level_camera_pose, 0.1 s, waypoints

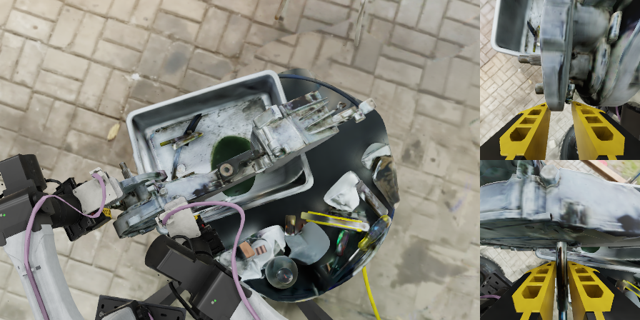R -105 971 11, -25 81 53, 89 -2 45, 16. L -277 964 50, 37 92 14, 50 -7 -86, 28. Camera 1193, 0 99 14, 100 0 0
R474743253475581553589498545016 L431741263537592514550493414028

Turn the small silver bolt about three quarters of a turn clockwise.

R473744253476582551590499544000 L429743266533593517550498413021
